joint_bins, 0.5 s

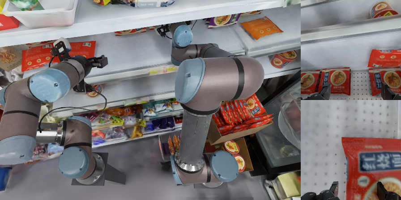R joints 94 -65 100 -203 -82 -91, 766 -84 133, 96 21 -21, -20 -4 -98, 71. L joints 11 -148 126 -86 -35 -69, 373 230 180, 84 -1 -55, 0 100 -1, 88. Camera -97 -25 678, 48 3 -87, 2 -100 -2

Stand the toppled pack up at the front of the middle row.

128 127 129 128 128 128 205 128 128 128 128 128 128 255
